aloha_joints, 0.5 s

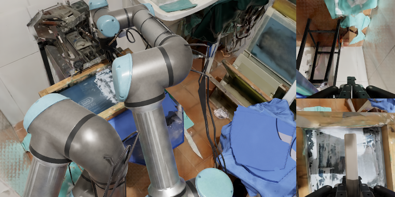R joints 81 -49 66 -93 -92 -99, 692 -237 94, -25 0 -97, -97 -1 25, 19. L joints 27 -51 146 -210 -43 -57, 475 46 -17, 78 8 -62, -11 99 0, 1. Camera -163 77 1081, 51 -29 -81, -50 -87 0
[0.476, -0.889, 2.550, -3.669, -0.747, -1.003, 0.01, 1.415, -0.862, 1.158, -1.614, -1.614, -1.731, 0.22]

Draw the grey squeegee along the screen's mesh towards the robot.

[0.476, -0.889, 2.550, -3.669, -0.747, -1.003, 0.00, 1.413, -0.887, 1.201, -1.626, -1.615, -1.733, 0.00]
